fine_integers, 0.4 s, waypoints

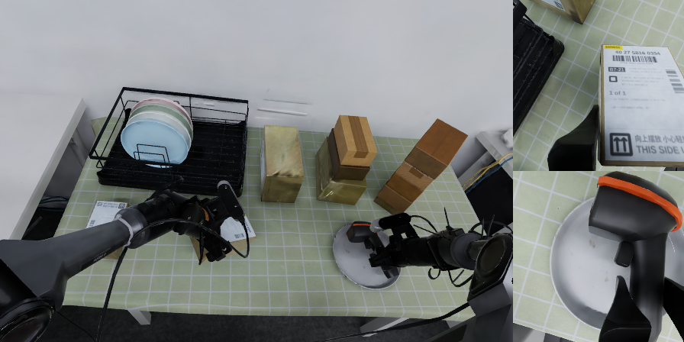R 256 -424 56, 32 7 -95, 21 -98 0, 39. L 314 -13 118, 23 -34 -91, -93 -35 -10, 80. Camera 0 4 765, 60 -16 -79, -12 -99 11
25578,-42421,5625,-30483,-3288,-5110,3937,31440,-1321,11806,23997,-16898,5832,7961

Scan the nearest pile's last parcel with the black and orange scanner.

28834,-33612,12570,-31263,-7846,-10447,0,31411,-1323,11810,23996,-16900,5833,3980
